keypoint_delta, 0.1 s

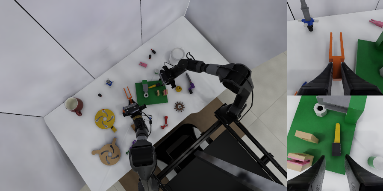R 117 958 279, -47 86 -19, -38 0 93, 32. L -77 974 156, -32 50 80, 93 -2 38, 14. Camera 1022, 0 98 20, 100 0 0

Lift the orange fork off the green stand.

R500500500502500496498500504 L498507500495504494505503498
